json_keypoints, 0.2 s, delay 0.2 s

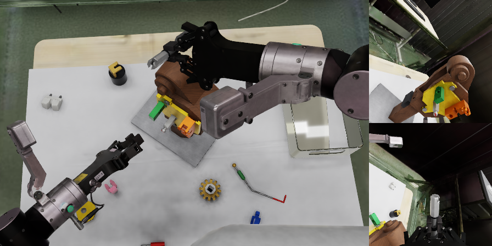R 387 71 465, 36 85 -37, 63 7 78, 9. L 328 158 224, 70 -67 -25, -28 -57 77, 20. Camera 112 64 964, 32 -1 -95, -3 -100 0
{"right": {"points": [343.3, -31.4, 509.7, 378.1, 70.1, 454.1, 396.0, 72.1, 476.2]}, "left": {"points": [244.3, 238.7, 253.7, 322.7, 146.7, 239.8, 334.0, 169.9, 208.7]}}

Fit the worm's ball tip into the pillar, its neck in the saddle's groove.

{"right": {"points": [320.2, 0.5, 501.0, 343.3, 108.3, 452.7, 352.1, 112.4, 470.2]}, "left": {"points": [244.6, 238.9, 254.0, 322.8, 146.6, 240.3, 334.3, 170.2, 208.7]}}
